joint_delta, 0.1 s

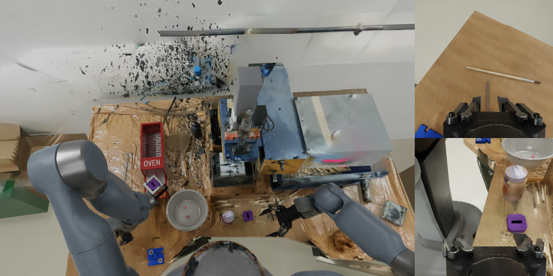R joints -60 10 0 109 24 4 -62, 249 -218 43, -14 65 -75, 99 17 -4, 80. L joints 110 76 -31 -128 66 -33 7, 220 347 63, -18 38 -91, 86 50 4, 30. Camera 48 24 1187, 47 -3 -88, -5 -100 1

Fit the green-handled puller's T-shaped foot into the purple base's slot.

R526492503462479476507501
